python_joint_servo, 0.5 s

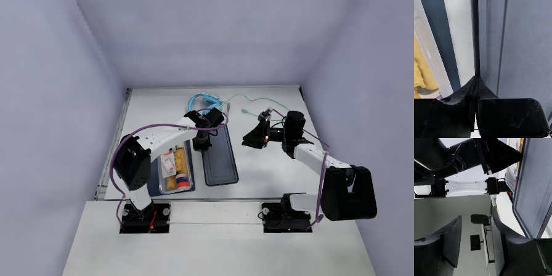R joints 3 77 35 19 -77 67, 243 -119 226, 16 98 -9, 0 -9 -100, 38. L joints -46 103 85 -61 -14 -51, 257 63 113, 29 5 -96, 12 -99 -2, 2. Camera -114 37 846, 51 0 -86, 0 -100 0
right.servo_j([0.047, 1.338, 0.618, 0.332, -1.345, 1.170])
right.gripper.move(0.038)
left.servo_j([-0.799, 1.797, 1.475, -1.073, -0.244, -0.894])
left.gripper.move(0.002)

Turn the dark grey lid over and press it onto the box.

right.servo_j([0.047, 1.341, 0.618, 0.332, -1.345, 1.170])
left.servo_j([-0.743, 1.758, 1.736, -1.259, -0.156, -0.647])
left.gripper.move(0.000)
